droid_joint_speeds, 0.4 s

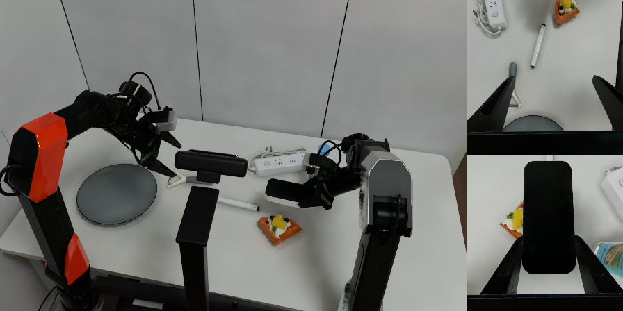R joints 8 101 -74 48 44 -76, 291 -187 114, 4 71 -70, 100 -6 0, 57. L joints -22 91 -85 52 -38 50, 255 139 212, 14 -71 -69, -98 -18 -1, 93. Camera -412 -166 945, 69 16 -71, 22 -98 -1

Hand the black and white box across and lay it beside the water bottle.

[-0.42, 0.11, -0.10, 0.36, 0.08, -0.52, 0.83, 0.00, 0.00, 0.00, 0.00, 0.00, 0.00, 0.00]
